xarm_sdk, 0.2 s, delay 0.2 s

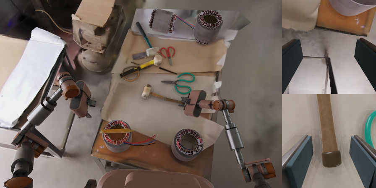R 613 -175 26, 40 44 -80, 91 -28 30, 40. L 443 308 210, -4 -19 -98, -100 0 5, 56. Camera -12 50 1329, 45 1 -89, 7 -100 2
right.set_servo_cartesian([612.9, -174.7, 26.4, 159.6, -31.0, 83.9])
right.set_gripper_position(436)
left.set_servo_cartesian([442.6, 308.4, 210.1, 177.3, -11.0, -89.4])
left.set_gripper_position(607)

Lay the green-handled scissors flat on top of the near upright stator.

right.set_servo_cartesian([616.3, -172.9, 47.7, 160.6, -31.6, 81.9])
right.set_gripper_position(423)
left.set_servo_cartesian([442.7, 308.6, 210.1, 177.4, -11.0, -89.4])
left.set_gripper_position(610)
